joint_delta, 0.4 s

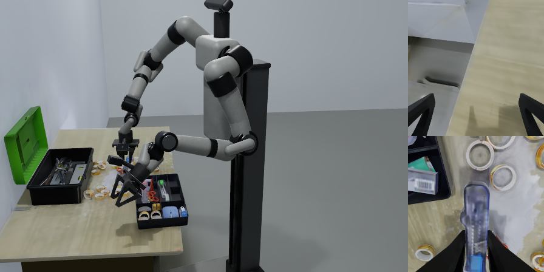R joints -38 46 -71 -109 19 66 -22, 383 -149 89, 2 2 -100, 93 -36 1, 22. L joints 21 20 5 -132 3 59 -2, 512 271 151, 74 10 -66, -2 -98 -18, 89. Torso joints 702. Base. Camera 750 1572 836, -36 -87 -34, -92 38 0

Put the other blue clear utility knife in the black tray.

R500502499500501502500478 B500500500
